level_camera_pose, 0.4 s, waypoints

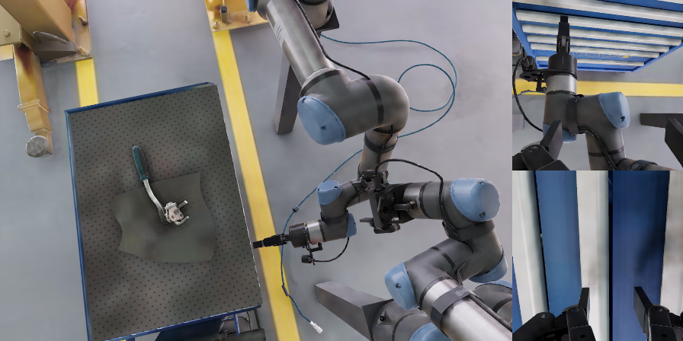R 5 1191 32, -96 20 -21, -19 -98 -4, 42. L 257 878 129, -43 89 11, -21 -22 95, 88. Camera 995, 0 97 23, 100 0 0
R501798258404520479481402496042 L564720282457589511479478595088

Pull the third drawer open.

R501803258404520479481402496042 L564725282457590511479478595088
